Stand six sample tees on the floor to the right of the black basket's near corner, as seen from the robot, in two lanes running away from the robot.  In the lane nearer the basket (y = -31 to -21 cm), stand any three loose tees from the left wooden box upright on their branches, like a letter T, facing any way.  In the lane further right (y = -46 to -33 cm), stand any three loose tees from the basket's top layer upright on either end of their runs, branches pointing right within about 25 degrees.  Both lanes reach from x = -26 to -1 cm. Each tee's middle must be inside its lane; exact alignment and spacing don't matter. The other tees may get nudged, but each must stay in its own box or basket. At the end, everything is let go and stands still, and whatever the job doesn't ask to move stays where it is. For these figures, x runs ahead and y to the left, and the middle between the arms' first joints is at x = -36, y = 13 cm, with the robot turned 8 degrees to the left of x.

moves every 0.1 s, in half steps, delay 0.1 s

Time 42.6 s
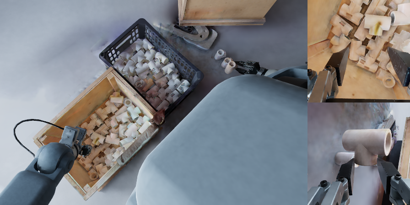C577 R595769350438557553474421555033e640633309 L432754262502599514596502472054e405622183

R551556517524488499490 L508532503489510503500
R542552514521490499490 L504528499490508501500
R533540513516492499490 L503520500493506501500
R523534511507496499490 L507518496493504501500e496484555
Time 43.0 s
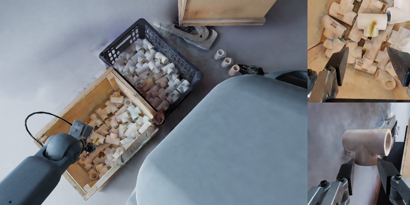C577 R602779351433549555471414541033e637649299 L433759263502600508594501466054e403621196

R514528508 L507516496494502500500e496476558
R506524506 L497510500497504503500
R503520503 L496510499497502503500
R501514501 L501508499e500482540
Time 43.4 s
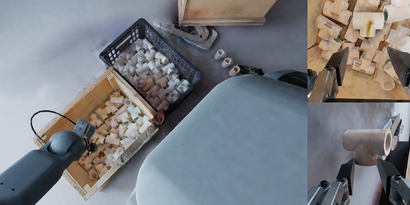C577 R603784352433549556471413541033e634657297 L435762263501600505593501464054e403619204

R503512500 L501508499497502500500e500474548
R503512500 L496506499
R503514500 L496506499497502500500
R501514501 L501508499e504482544
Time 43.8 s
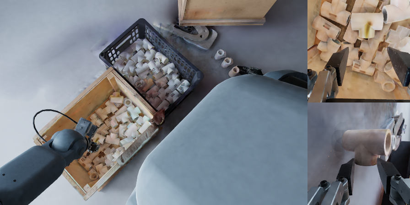C577 R603787352433549556471413540033e632660296 L435763263502600503593500463054e403616211

R500512500 L501508499497502500500e507476555
R500506500 L493502499
L493500499
hold
